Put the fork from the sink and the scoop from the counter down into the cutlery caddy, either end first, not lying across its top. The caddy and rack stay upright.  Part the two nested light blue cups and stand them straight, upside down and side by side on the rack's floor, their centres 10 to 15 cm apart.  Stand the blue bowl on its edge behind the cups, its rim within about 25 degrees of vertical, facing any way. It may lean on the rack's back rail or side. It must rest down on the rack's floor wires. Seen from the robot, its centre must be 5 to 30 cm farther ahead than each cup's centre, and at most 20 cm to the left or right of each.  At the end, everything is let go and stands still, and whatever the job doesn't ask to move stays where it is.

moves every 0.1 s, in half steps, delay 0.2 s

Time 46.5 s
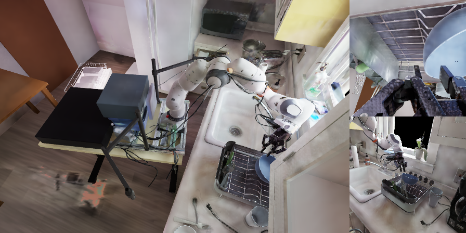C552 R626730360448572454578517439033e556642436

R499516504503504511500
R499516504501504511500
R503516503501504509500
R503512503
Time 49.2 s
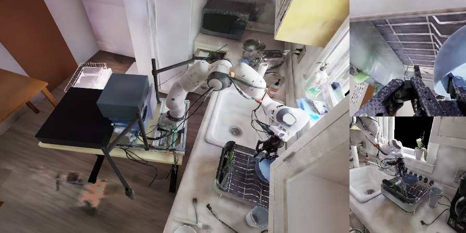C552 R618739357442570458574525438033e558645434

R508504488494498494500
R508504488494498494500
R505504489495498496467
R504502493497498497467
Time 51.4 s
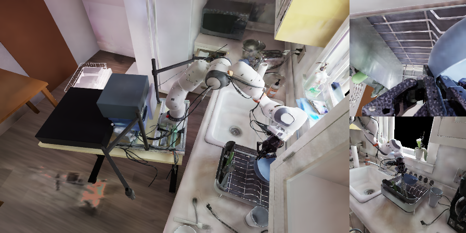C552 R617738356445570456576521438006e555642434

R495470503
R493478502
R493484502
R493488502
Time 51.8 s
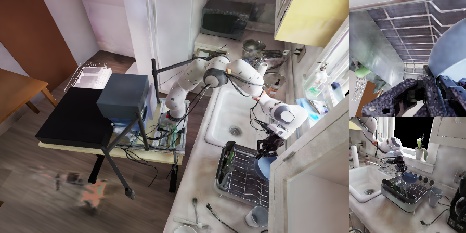C552 R617735356446571455576519438006e553641435

R495488503
R496486501
R498488501
R500488500
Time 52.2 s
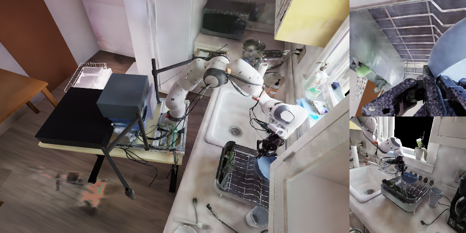C552 R616735356445571456576520438006e553640435

R502492501
R504496501
R504498499
R504500499
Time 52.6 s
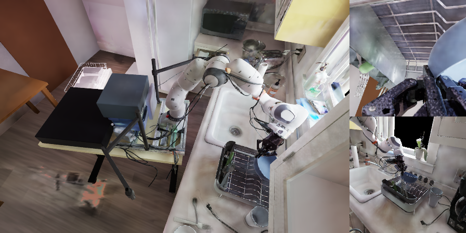C552 R615733357445571456576521438006e553640435

R503502497
R501502496
R501504496
R502504499
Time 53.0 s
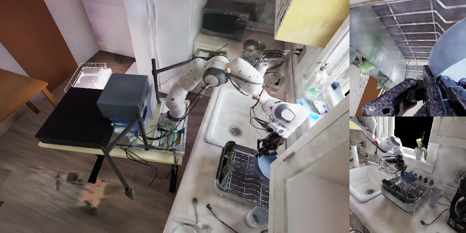C552 R616733357445570456576521438006e553640435

R502506499
R504506501
R502504499
R502504499
hold
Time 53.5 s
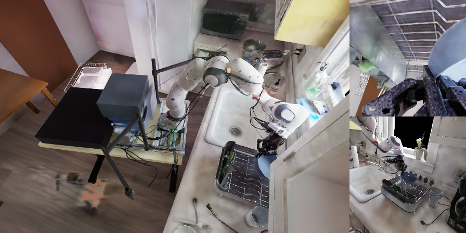C552 R615733357445571456576521438006e553640435

hold
hold
hold
hold
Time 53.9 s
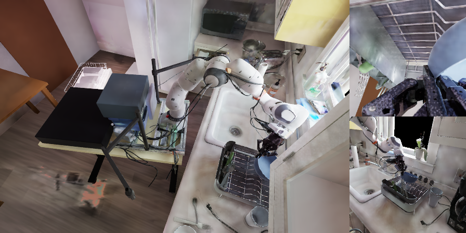C552 R616733356444570456576521438006e553640435

R503496503503514490495
R508494509506526479495
R512490508509536471495
R512490508508542467495
R513494506509546465495
R513500506509548465495
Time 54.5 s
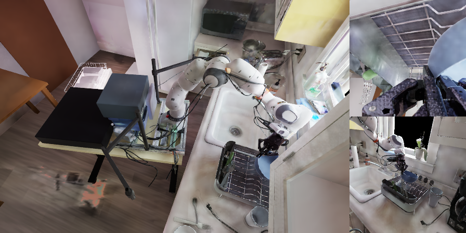C552 R618733358448579467569516430006e553640434

R515502507509548463495
R519504506507546462495
R524504503507546462495
R525504501506548460495
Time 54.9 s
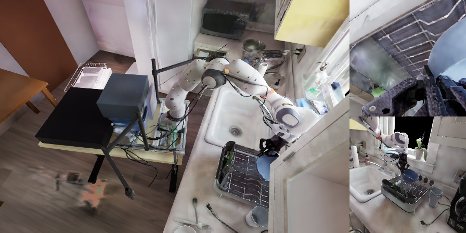C552 R620733360456588484554512417006e551640431

R525500499508548461495
R523498499508548461495
R521496498508548461495
R519494500507550462495
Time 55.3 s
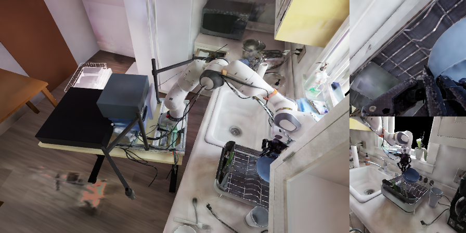C552 R625735360471596497537509407006e549640428

R516494501507550462495
R516494501507550462495
R515492500509550463495
R513490500509550463495
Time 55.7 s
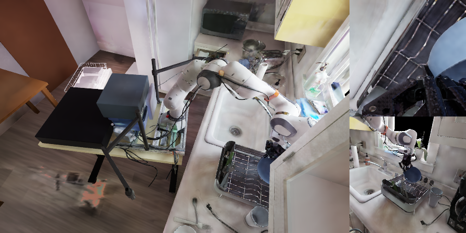C552 R631734358489599507517509402006e547638426

R511488497509552463495
R510486495509552463495
R508486494511552464495
R506484494511552466495
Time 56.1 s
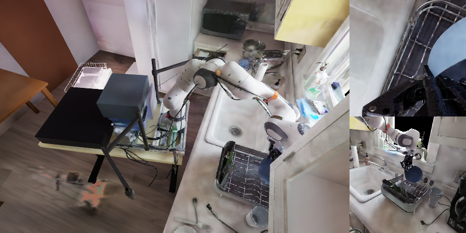C552 R636733357510599514498514401006e543636426

R505486491511552466495
R503486490511552466495
R501488490512552466495
R499488489512552466495
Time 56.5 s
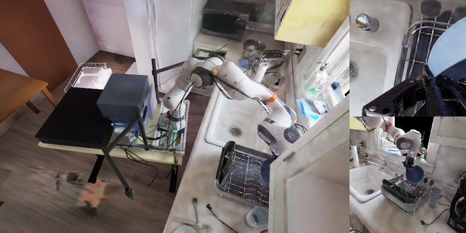C552 R640732354531594515479522405006e540634426

R498488487512552466495
R498488487512550466495
R494486486512550466495
R493486483512548468495
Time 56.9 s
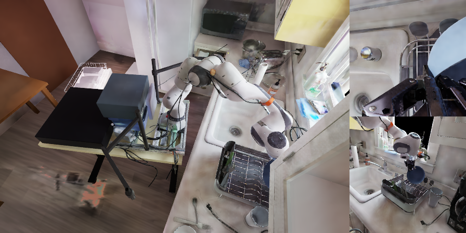C552 R644731350551585512463534414006e537633426

R486490483508542473495
R484496485507534477495
R484508491502524486495
R483518495500518492495
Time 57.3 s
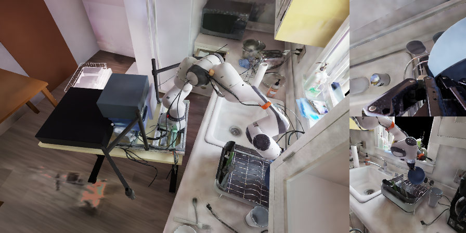C552 R646729346566575505453547425006e536632426

R484522499499512498495
R485526500501510498495
R486524498500510500495
R489526496500508500495
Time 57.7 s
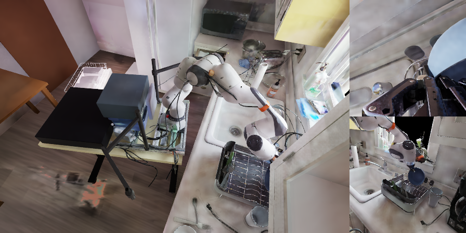C552 R646730346569572503451550428006e536632426

R489528496499506502495
R490528497498506501495
R490524497498506501495
R490518497498506501495
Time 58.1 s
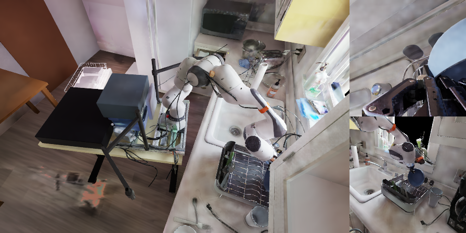C552 R646733346570571502451550429006e536633426

R490516499499506502495
R488514498499506502495
R488514498
R490512499
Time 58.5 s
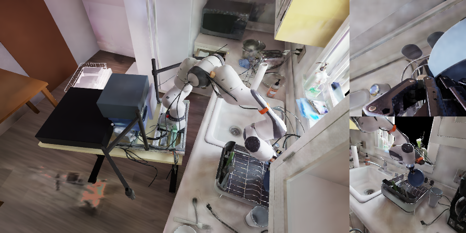C552 R646734346570571502451550429006e537633425

R490506499
R492502500
R491502501
R491502501
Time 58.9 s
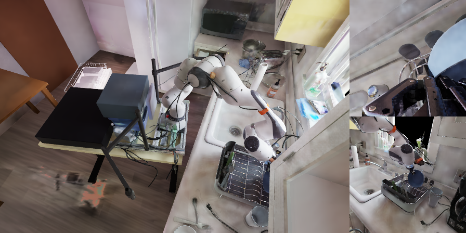C552 R646735345570572500449550430006e537633425

R491502501
R493500504
R493500504
R495500503
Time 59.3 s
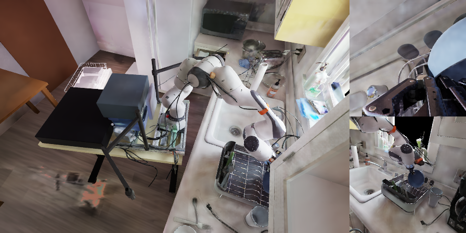C552 R645735345570572500449549430006e536633425

R497500503
hold
hold
hold
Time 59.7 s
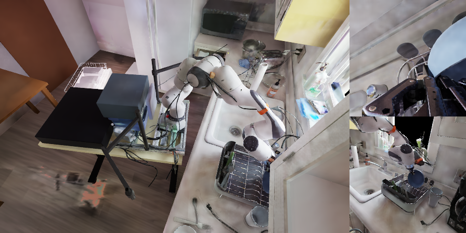C552 R645735345570572500449549430006e536633425

R499500502499498502528
R499500502500498500528
R499500502500498500526
R502494499500498500516
R505490497498498499507
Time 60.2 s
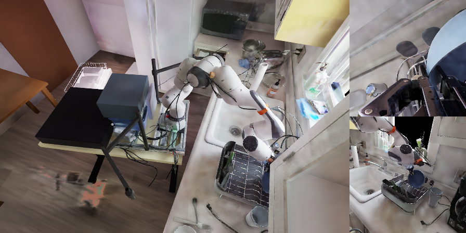C552 R644736346569572500448550430027e536633425

R505490497
R505492497
R505494497
R505498497
